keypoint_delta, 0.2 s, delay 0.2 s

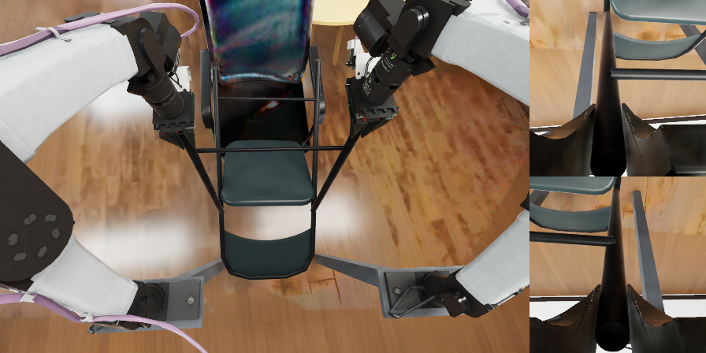R 225 444 245, -1 100 2, 99 1 11, 23. L -173 471 226, 4 100 3, 99 -4 10, 24. Camera 1476, 2 96 29, 100 -2 0

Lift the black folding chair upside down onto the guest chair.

R506524469546499530501494523 L504519464465501520512498524
